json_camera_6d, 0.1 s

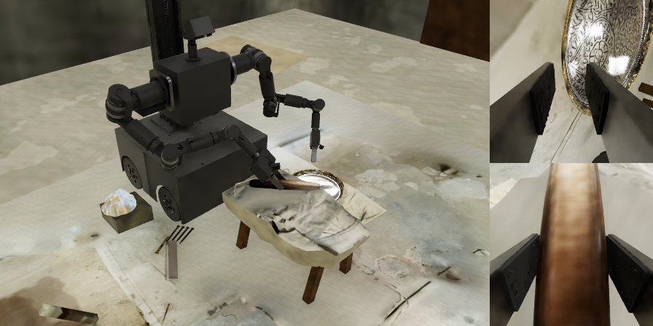R 154 85 1827, 66 71 25, -21 50 -84, 49. L 388 -19 2427, -6 100 -6, -8 -6 -99, 24. Camera 1425, 0 -83 -56
{"right": {"position": [0.154, 0.085, 1.827], "rotation": [0.718, -0.505, -0.479, -0.211, 0.498, -0.841], "gripper": 0.049}, "left": {"position": [0.388, -0.019, 2.427], "rotation": [0.995, 0.052, -0.084, -0.081, -0.062, -0.995], "gripper": 0.024}}

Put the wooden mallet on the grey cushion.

{"right": {"position": [0.153, 0.087, 1.827], "rotation": [0.719, -0.510, -0.473, -0.202, 0.497, -0.844], "gripper": 0.007}, "left": {"position": [0.388, -0.019, 2.427], "rotation": [0.995, 0.052, -0.085, -0.082, -0.062, -0.995], "gripper": 0.024}}
